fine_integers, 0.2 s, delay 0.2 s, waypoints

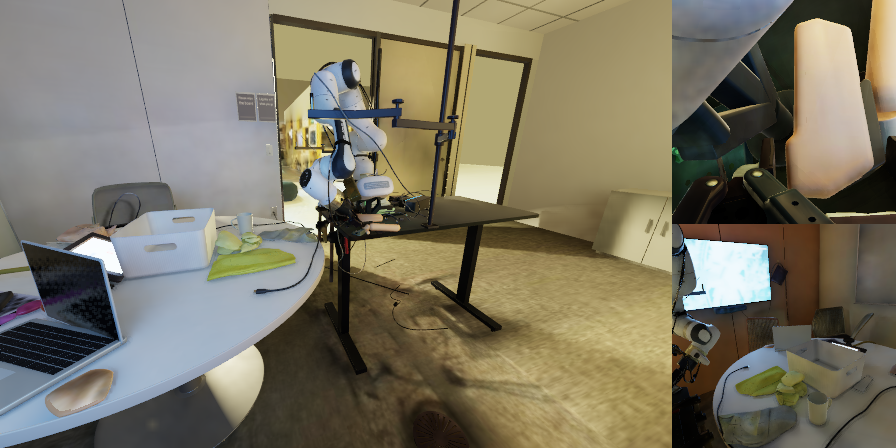R 111 254 145, -76 -27 -59, 6 88 -48, 69. Camera 519 1218 445, -28 -91 -30, -96 29 0
11130,25352,14467,-3280,-22333,5339,6940

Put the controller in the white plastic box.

10986,25583,14319,-3159,-22286,5290,6931
